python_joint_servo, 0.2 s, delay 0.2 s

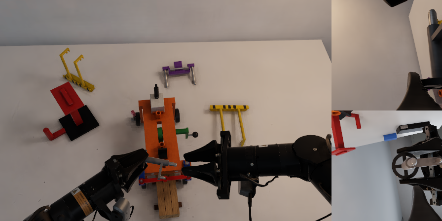R joints 15 77 -50 81 64 83, 245 -29 247, 12 93 -36, -96 20 18, 26. L joints -25 70 -22 42 -46 62, 270 69 217, 62 -77 -12, -8 9 -99, 39. Camera 15 26 813, 54 -2 -84, -3 -100 0
right.servo_j([0.270, 1.345, -0.870, 1.406, 1.111, 1.441])
right.gripper.move(0.026)
left.servo_j([-0.441, 1.222, -0.388, 0.736, -0.806, 1.076])
left.gripper.move(0.039)

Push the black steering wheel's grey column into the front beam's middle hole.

right.servo_j([0.223, 1.290, -0.836, 1.315, 1.051, 1.160])
right.gripper.move(0.027)
left.servo_j([-0.672, 1.230, -0.626, 0.733, -0.256, 1.196])
left.gripper.move(0.000)
